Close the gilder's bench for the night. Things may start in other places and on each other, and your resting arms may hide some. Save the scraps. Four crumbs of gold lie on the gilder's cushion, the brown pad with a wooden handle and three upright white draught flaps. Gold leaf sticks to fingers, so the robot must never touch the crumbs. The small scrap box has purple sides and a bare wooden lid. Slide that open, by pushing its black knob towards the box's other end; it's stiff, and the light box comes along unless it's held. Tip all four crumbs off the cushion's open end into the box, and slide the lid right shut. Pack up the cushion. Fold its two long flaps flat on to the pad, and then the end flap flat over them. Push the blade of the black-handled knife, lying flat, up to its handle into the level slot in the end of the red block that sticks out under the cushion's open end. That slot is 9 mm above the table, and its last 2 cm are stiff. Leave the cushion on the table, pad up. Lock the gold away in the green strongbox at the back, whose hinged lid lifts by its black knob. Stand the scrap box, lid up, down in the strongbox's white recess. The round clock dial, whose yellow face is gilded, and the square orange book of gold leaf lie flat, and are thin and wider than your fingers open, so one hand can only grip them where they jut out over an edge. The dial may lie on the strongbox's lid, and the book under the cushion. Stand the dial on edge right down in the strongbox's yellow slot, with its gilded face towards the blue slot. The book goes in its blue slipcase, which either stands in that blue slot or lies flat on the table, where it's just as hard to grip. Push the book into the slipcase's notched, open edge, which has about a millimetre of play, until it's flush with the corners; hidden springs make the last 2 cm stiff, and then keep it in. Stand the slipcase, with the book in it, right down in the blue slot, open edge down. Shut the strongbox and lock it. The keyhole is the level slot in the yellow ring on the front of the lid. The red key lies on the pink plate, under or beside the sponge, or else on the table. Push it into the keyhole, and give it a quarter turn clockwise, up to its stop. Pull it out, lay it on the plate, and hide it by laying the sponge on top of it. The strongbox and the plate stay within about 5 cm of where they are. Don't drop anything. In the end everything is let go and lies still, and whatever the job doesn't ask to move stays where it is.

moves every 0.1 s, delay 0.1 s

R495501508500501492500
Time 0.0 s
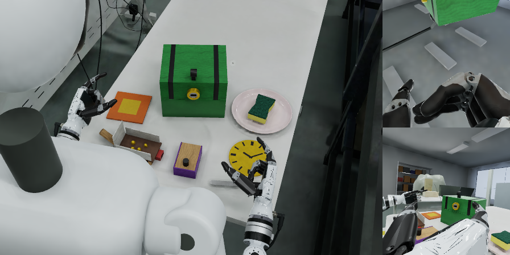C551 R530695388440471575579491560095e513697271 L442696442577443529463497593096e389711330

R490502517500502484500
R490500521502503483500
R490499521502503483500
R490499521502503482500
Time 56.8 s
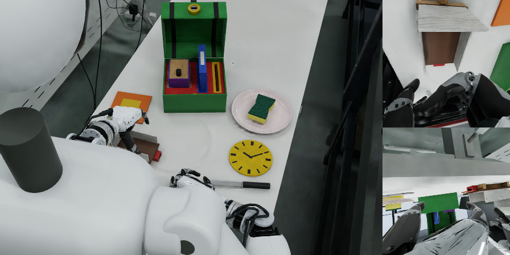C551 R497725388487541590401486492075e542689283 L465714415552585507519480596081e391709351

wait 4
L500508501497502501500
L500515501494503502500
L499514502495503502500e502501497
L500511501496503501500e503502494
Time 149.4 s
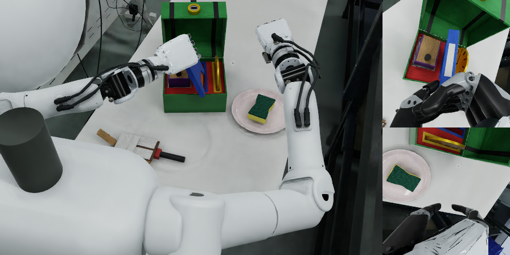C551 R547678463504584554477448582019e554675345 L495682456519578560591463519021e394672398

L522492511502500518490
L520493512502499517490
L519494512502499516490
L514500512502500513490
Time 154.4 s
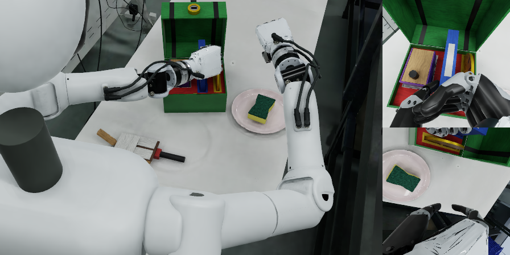C551 R547678463504584554477448582020e554675345 L506698469491573568599497516021e415661401

L500507499
L500508499
L500508500
L500508499
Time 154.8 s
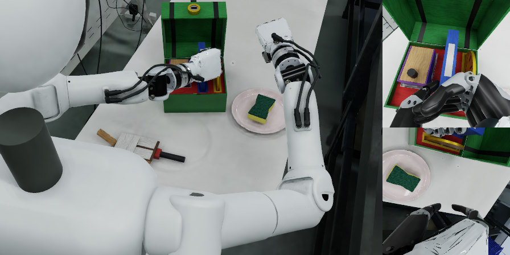C551 R547678463504584554477448582020e554675345 L506701469491573568599497516021e415663400

L501508499
L501508499
L500505499
L500504499
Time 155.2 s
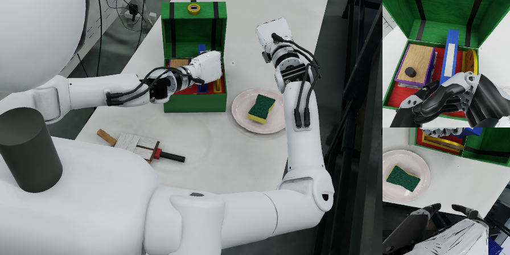C551 R547678463504584554477448582020e554675345 L506702469491573568599497516021e416664399

L500504499
L500504499
L500504499
L500504499
L500504499
L500504499
R500500500500500500540 L500504499500500500529
R500500500500500500540 L500504499500500500529
R500500500500500500540 L499504499499500500517
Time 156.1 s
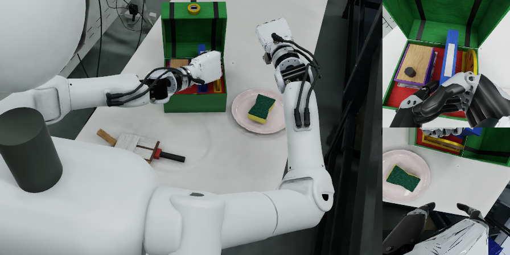C551 R547678463504584554477448582047e554675345 L506703469491573568599497516029e416664399

R500500500500500500528 L500502499499501500506
R500500500500500500514
hold
hold
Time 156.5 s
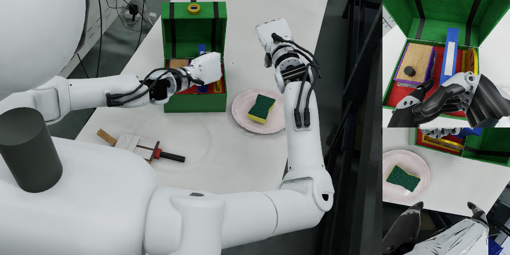C551 R547678463504584554477448582080e553675345 L506703468491573568599497516038e415664399

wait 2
R498497502499502504500 L498493487
R496494505498505509500 L495487473
R494492507499505510500 L495484470
R492491508499506512500 L487485475498500496500
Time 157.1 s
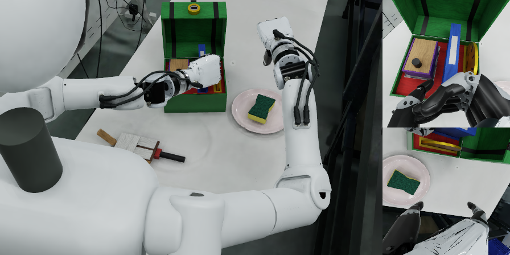C551 R547676464499585553486448584080e552675347 L505700461491573567599497516038e411664400

R492490509498508514500 L479484478496499492500
R492493507498505510500 L481491488497499495500
R492492507499504509500 L479493493496499493500
R494491508498506512500 L470492494493499488500
